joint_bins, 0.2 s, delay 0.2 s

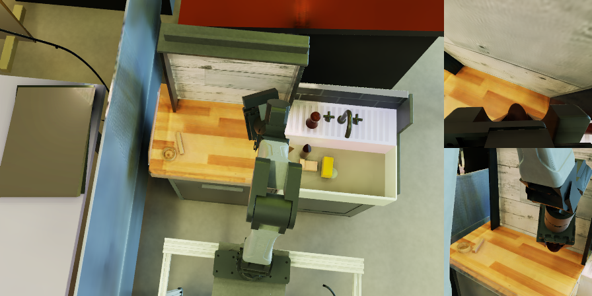R joints -4 107 47 12 -18 -19, 402 13 150, 65 27 -71, 38 -93 0, 37. Camera -35 76 1418, 27 3 -96, 10 -100 0

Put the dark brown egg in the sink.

123 123 120 130 121 119 0
